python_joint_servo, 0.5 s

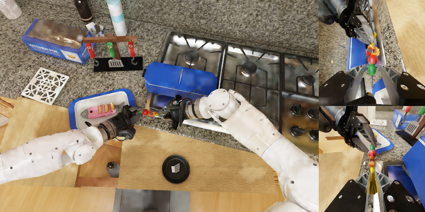R joints 14 -40 -30 -88 69 9 45, 472 -47 59, 10 74 -67, 99 -12 0, 11. L joints -26 -29 50 -124 -13 13 4, 479 43 72, 63 -60 -49, -48 20 -86, 36. Camera 174 -56 849, 40 2 -92, 5 -100 0
right.servo_j([0.248, -0.698, -0.528, -1.540, 1.203, 0.154, 0.792])
right.gripper.move(0.011)
left.servo_j([-0.450, -0.510, 0.878, -2.162, -0.225, 0.235, 0.074])
left.gripper.move(0.036)

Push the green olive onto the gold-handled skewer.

right.gripper.move(0.000)
left.servo_j([-0.502, -0.432, 0.907, -2.198, -0.187, 0.220, 0.026])
left.gripper.move(0.039)
